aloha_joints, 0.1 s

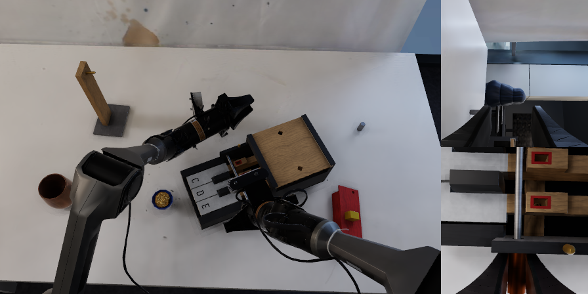R joints 45 94 -46 -22 27 43, 248 -57 78, 38 16 -91, 41 -91 1, 14. L joints -24 140 -83 41 -61 -115, 508 -42 118, 54 -84 0, 0 -1 100, 33. Camera -7 6 875, 46 2 -89, 3 -100 0
[-0.426, 2.436, -1.457, 0.708, -1.062, -2.001, 0.33, 0.787, 1.633, -0.810, -0.386, 0.466, 0.753, 0.14]

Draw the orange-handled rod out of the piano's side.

[-0.426, 2.436, -1.457, 0.708, -1.062, -2.001, 0.32, 0.791, 1.634, -0.794, -0.389, 0.458, 0.771, 0.00]
